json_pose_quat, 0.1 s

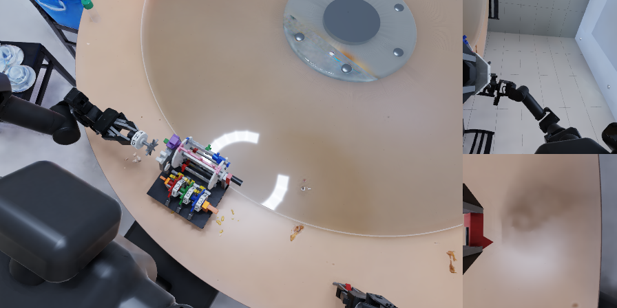R 227 -587 74, 18 15 -97, -33 94 8, 37. L 269 179 244, 1 -96 26, -100 -1 1, 26. Camera 162 -221 1010, 26 16 -95, 52 -85 0
{"right": {"position": [0.227, -0.587, 0.074], "rotation": [0.100, -0.163, 0.980, 0.059], "gripper": 0.037}, "left": {"position": [0.269, 0.179, 0.244], "rotation": [0.561, 0.434, -0.425, 0.563], "gripper": 0.026}}

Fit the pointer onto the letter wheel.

{"right": {"position": [0.229, -0.571, 0.077], "rotation": [0.077, -0.117, 0.988, 0.071], "gripper": 0.000}, "left": {"position": [0.268, 0.146, 0.232], "rotation": [0.563, 0.432, -0.425, 0.562], "gripper": 0.000}}
